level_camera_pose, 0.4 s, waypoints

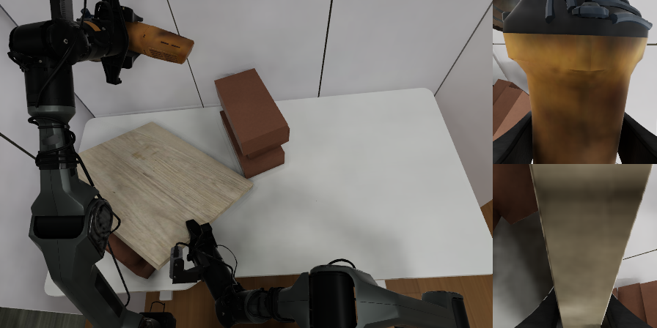R -211 735 225, -53 21 82, 27 -88 39, 17. L -264 403 518, 17 60 78, 26 -79 55, 55. Camera 859, -9 88 47, 99 10 0
R447684306447521582527412539017 L434601380517560578526421555055

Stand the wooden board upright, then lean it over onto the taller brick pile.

R448671307447516583537416540001 L434601380518560578526421555015
